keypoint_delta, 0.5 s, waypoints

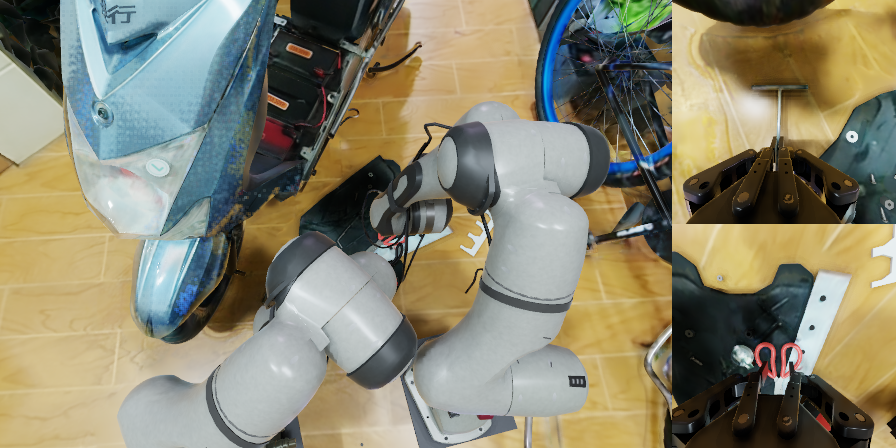R 179 1152 367, -7 99 -12, 64 -5 -76, 37. L -105 1179 160, -26 96 10, 38 0 93, 6. Camera 1212, 0 95 31, 100 0 0

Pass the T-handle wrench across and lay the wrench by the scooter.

R501505500499501507504500499 L498510500498500496502500508
